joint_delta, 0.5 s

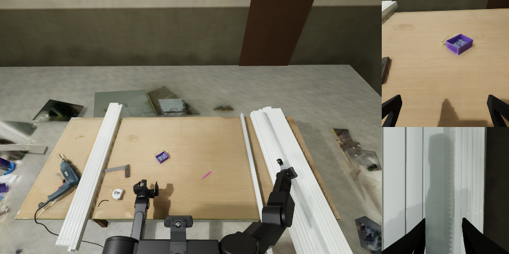R joints -45 41 17 -24 12 12 30, 531 -694 68, 44 -63 -65, 4 -70 71, 40. L joints -3 -6 0 105 4 1 -33, 448 228 104, 93 0 -36, -1 -100 -3, 99. Camera -101 -49 1250, 66 1 -75, 0 -100 -1

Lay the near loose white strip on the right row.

R559505472374461508578501 L496499501500501499504500
